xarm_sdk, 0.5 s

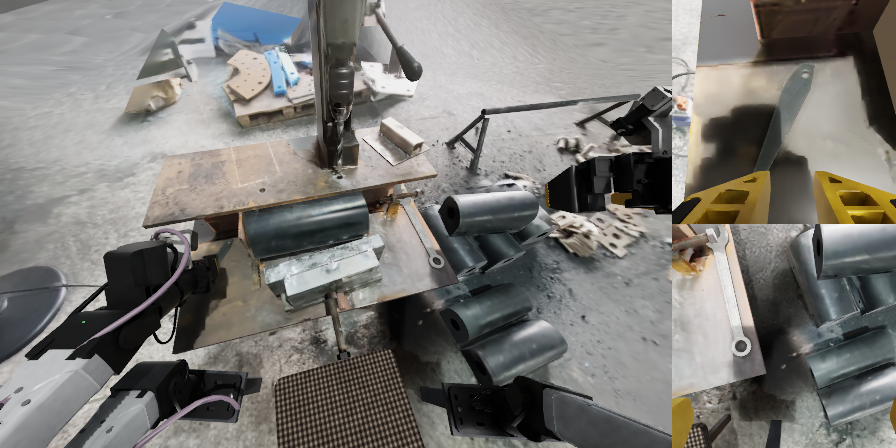R 277 -349 319, 51 2 -86, 3 -100 0, 94. L 242 341 83, 70 15 -70, 21 -98 0, 21. Camera 45 16 560, 57 3 -82, 4 -100 0
right.set_servo_cartesian([276.5, -348.6, 319.0, 179.9, -30.4, 2.0])
right.set_gripper_position(850)
left.set_servo_cartesian([242.3, 340.7, 83.5, 179.7, -45.5, 12.1])
left.set_gripper_position(186)

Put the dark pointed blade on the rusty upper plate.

right.set_servo_cartesian([276.5, -348.6, 319.1, 179.9, -30.4, 2.0])
left.set_servo_cartesian([233.7, 345.9, 69.5, 180.4, -44.0, 15.3])
left.set_gripper_position(179)
